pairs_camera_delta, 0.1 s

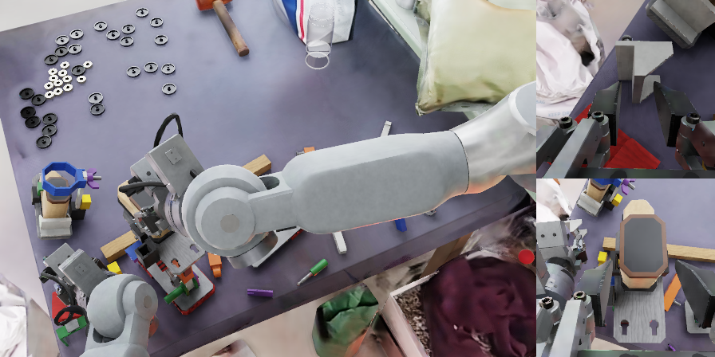R -171 41 849, -43 3 90, 74 -56 37, 53. L -388 175 1066, -59 -7 81, 64 -64 42, 29. Camera 1030, 0 -55 -84

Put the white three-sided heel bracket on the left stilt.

R: position x=+0 y=+0 z=+0 rotation rx=+0.0 ry=+0.0 rz=+0.0 | L: position x=-4 y=+0 z=+5 rotation rx=-0.1 ry=-0.1 rz=+0.1 grip=-1
